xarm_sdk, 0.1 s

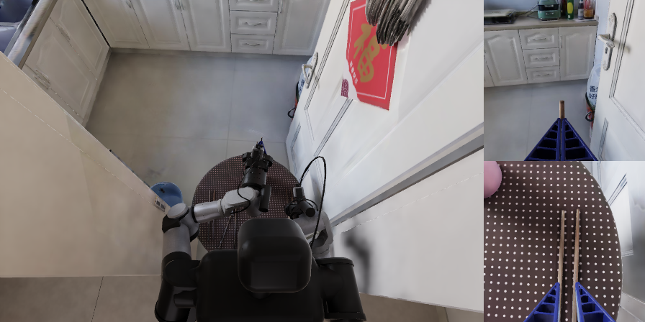R 325 -205 110, 53 4 -85, 7 -100 0, 17. L 536 -45 338, 97 -20 -16, -20 -98 0, 3. Camera 37 37 1314, 39 0 -92, -2 -100 -1
right.set_servo_cartesian([325.4, -205.1, 110.4, -179.8, -31.8, 3.8])
right.set_gripper_position(136)
left.set_servo_cartesian([536.2, -45.2, 338.0, 179.5, -81.0, -11.1])
left.set_gripper_position(28)

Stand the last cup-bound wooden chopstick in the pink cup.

right.set_servo_cartesian([325.2, -205.0, 110.3, -179.8, -31.8, 3.7])
right.set_gripper_position(140)
left.set_servo_cartesian([545.8, -51.3, 323.6, 178.7, -84.2, -10.8])
left.set_gripper_position(0)
